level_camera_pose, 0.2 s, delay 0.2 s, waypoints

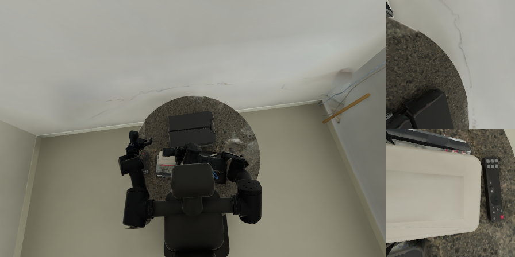R -143 1276 284, -41 91 0, -1 0 100, 98. L -353 1223 440, 21 55 81, 97 -2 -24, 107. Camera 1385, -1 93 37, 100 2 0
R464819321459591500499500600098 L412806360521555581597498476107

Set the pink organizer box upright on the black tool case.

R470819328460591503507500600080
